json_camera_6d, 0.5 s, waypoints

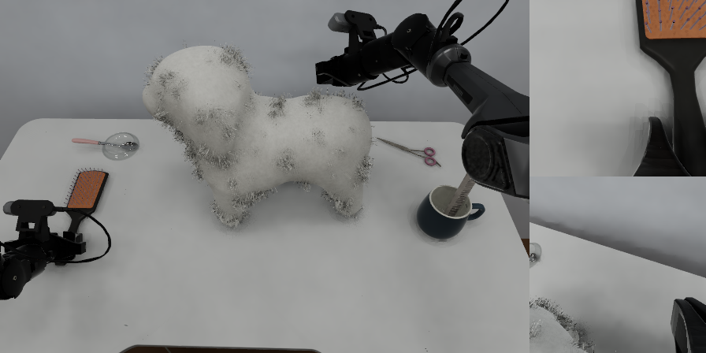R 116 -200 764, -56 -1 83, 83 -11 55, 0. L -412 129 784, 2 -5 100, 100 2 -2, 45. Camera 708, -1 -62 -79
{"right": {"position": [0.116, -0.200, 0.764], "rotation": [-0.085, -0.994, -0.070, 0.827, -0.109, 0.551], "gripper": 0.000}, "left": {"position": [-0.412, 0.129, 0.784], "rotation": [0.018, -0.999, -0.050, 1.000, 0.019, -0.016], "gripper": 0.045}}

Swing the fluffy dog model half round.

{"right": {"position": [0.112, -0.200, 0.761], "rotation": [-0.104, -0.992, -0.073, 0.817, -0.127, 0.563], "gripper": 0.000}, "left": {"position": [-0.410, 0.131, 0.782], "rotation": [0.009, -0.999, -0.046, 1.000, 0.009, -0.019], "gripper": 0.045}}
